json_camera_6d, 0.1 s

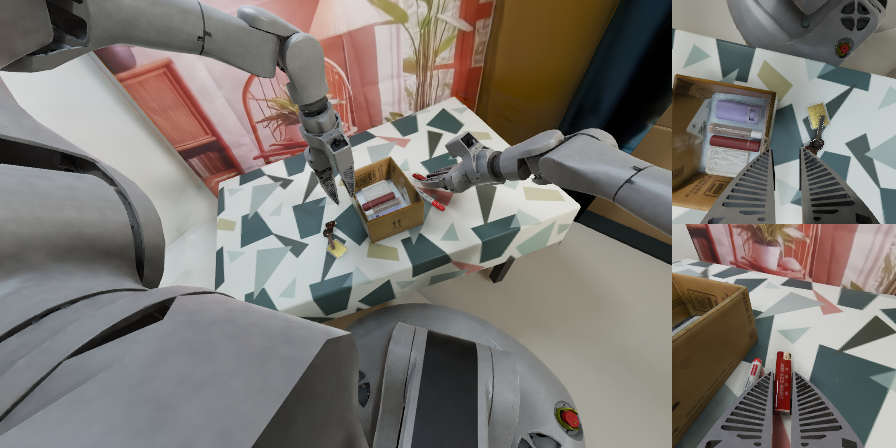R 278 -134 821, -34 -2 94, 75 -61 26, 22. L 18 -74 702, 24 62 75, -86 49 -12, 34. Base. Head 25 54. Camera 643, -22 -59 -78
{"right": {"position": [0.278, -0.134, 0.821], "rotation": [-0.570, -0.790, -0.226, 0.747, -0.613, 0.256], "gripper": 0.022}, "left": {"position": [0.018, -0.074, 0.702], "rotation": [0.440, 0.617, -0.653, -0.865, 0.488, -0.122], "gripper": 0.034}, "base": [0.000, 0.000, 0.000], "head": [0.436, 0.943]}

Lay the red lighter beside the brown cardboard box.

{"right": {"position": [0.276, -0.136, 0.821], "rotation": [-0.573, -0.787, -0.230, 0.746, -0.617, 0.252], "gripper": 0.037}, "left": {"position": [0.018, -0.074, 0.702], "rotation": [0.440, 0.616, -0.653, -0.864, 0.488, -0.122], "gripper": 0.035}, "base": [0.000, 0.000, 0.001], "head": [0.436, 0.942]}
